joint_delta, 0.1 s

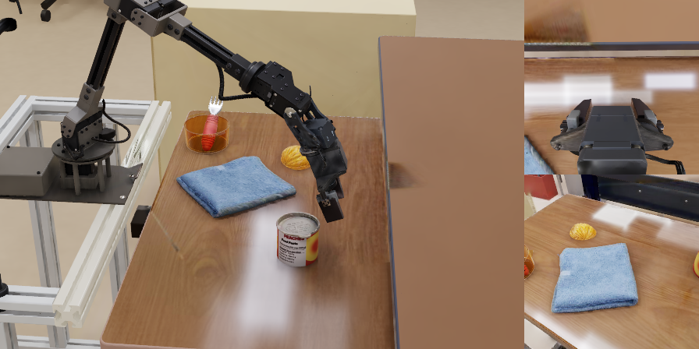R joints -24 25 0 12 46 -28, 402 -152 91, 36 -2 -93, -5 -100 1, 51. Camera 362 -1241 748, -5 87 -49, 100 6 0

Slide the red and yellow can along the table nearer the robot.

R493517505503482492500
